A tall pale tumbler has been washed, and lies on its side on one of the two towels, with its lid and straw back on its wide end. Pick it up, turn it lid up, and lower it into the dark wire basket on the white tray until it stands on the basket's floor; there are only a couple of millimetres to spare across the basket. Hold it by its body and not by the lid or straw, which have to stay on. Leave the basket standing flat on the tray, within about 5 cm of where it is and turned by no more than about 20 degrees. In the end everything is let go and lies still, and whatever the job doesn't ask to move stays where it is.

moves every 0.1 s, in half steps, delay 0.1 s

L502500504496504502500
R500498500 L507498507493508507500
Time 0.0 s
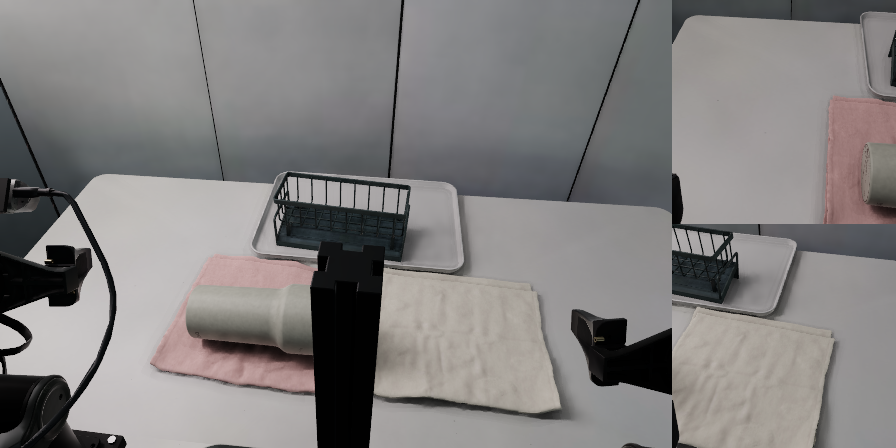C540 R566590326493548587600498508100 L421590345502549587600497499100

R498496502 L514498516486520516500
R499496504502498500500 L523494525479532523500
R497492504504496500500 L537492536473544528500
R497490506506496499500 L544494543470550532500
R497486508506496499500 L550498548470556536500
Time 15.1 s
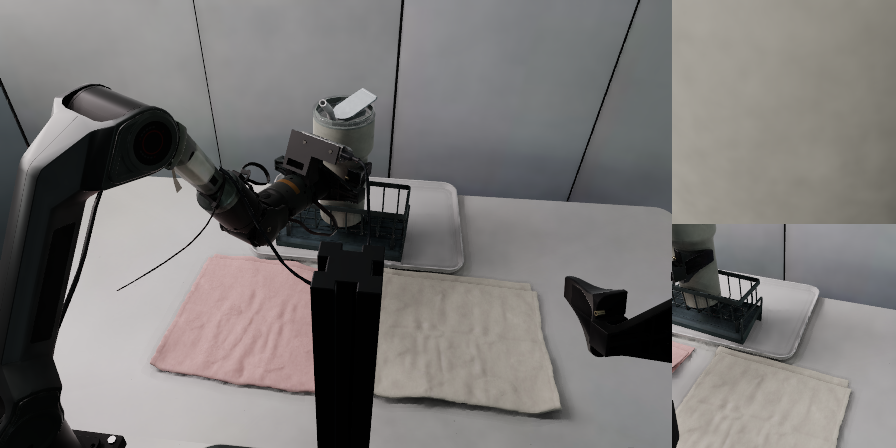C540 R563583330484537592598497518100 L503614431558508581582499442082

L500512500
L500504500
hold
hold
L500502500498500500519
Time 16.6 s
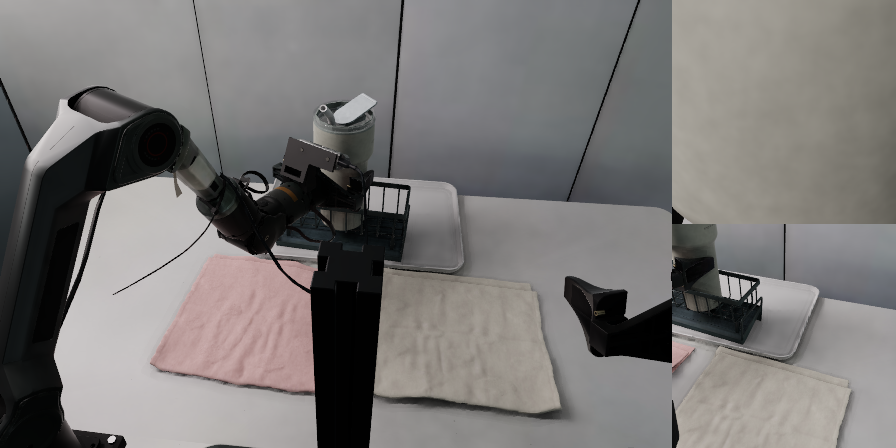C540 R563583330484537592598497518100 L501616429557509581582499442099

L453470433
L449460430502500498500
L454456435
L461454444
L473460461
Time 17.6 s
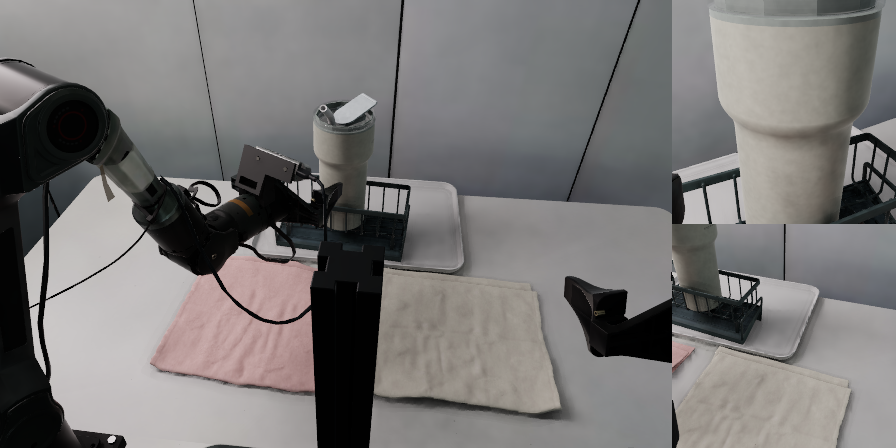C540 R563583330484537592598497518100 L489609412557511581582498443099

L498490498
L498488498
L500490498
L502492500
L500496500
hold
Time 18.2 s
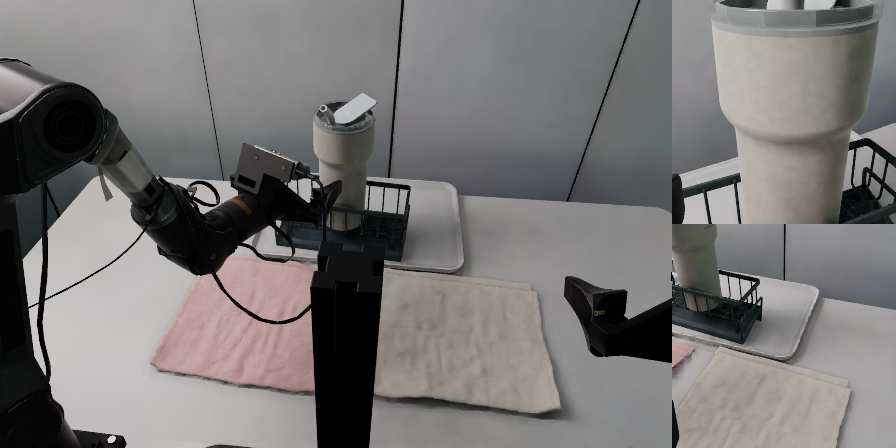C540 R563583330484537592598497518100 L488608411557510581582498442099

hold
hold
hold
hold
hold
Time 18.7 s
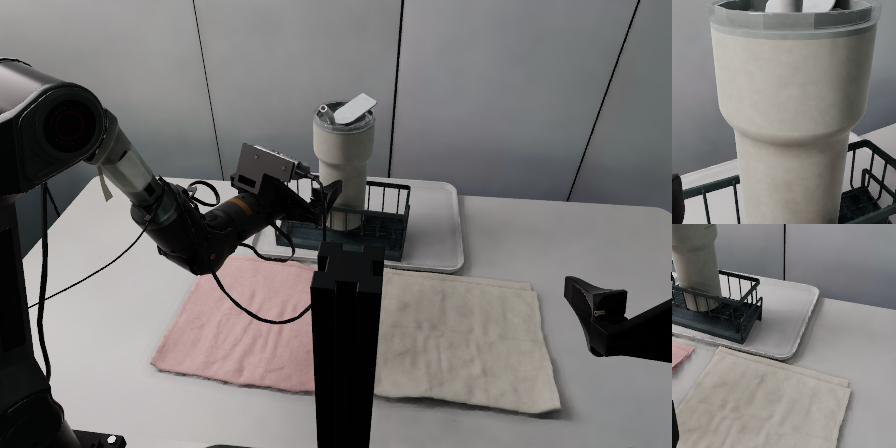C540 R563583330484537592598497518100 L489608411558510581582498442099

hold
hold
hold
hold
hold
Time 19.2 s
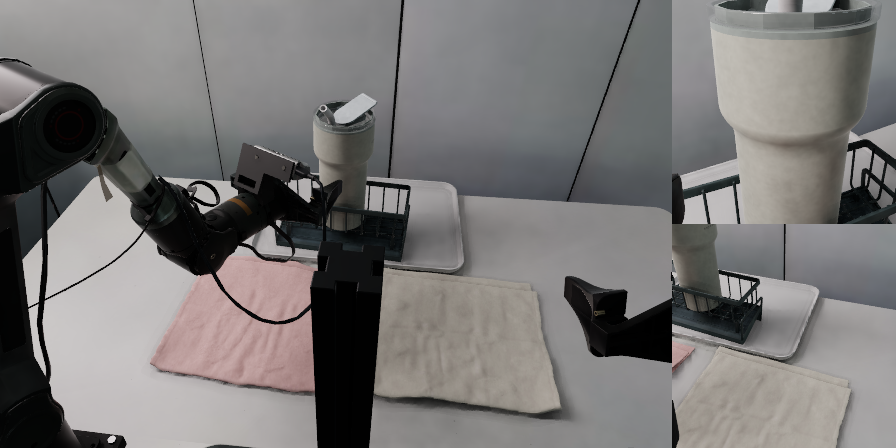C540 R563583330484537592598497518100 L489608411558510581582498442099

hold
hold
hold
hold
hold
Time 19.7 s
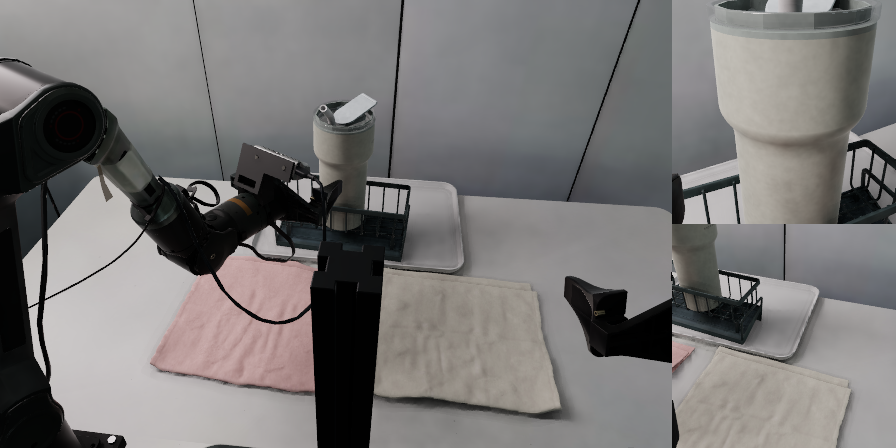C540 R563583330484537592598497518100 L489608411558510581582498442099

done
